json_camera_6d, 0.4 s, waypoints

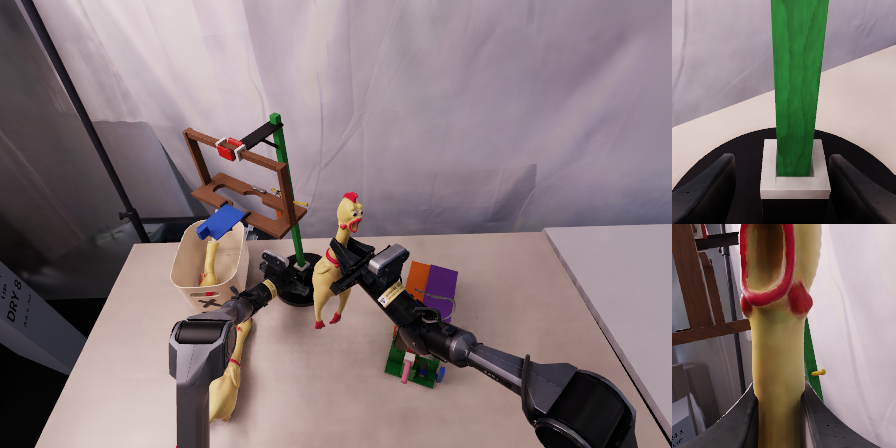R 10 37 696, -65 -68 34, 70 -37 60, 18. L -109 125 1033, 54 -34 77, 83 39 -40, 56. Camera 894, -2 -70 -71
{"right": {"position": [0.010, 0.037, 0.696], "rotation": [0.284, -0.630, -0.723, 0.705, -0.374, 0.603], "gripper": 0.018}, "left": {"position": [-0.109, 0.125, 1.033], "rotation": [0.166, -0.852, -0.497, 0.827, 0.395, -0.400], "gripper": 0.056}}

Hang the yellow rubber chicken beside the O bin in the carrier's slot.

{"right": {"position": [0.010, 0.037, 0.696], "rotation": [0.284, -0.630, -0.723, 0.705, -0.374, 0.603], "gripper": 0.000}, "left": {"position": [-0.102, 0.127, 1.043], "rotation": [0.174, -0.858, -0.483, 0.826, 0.394, -0.403], "gripper": 0.051}}
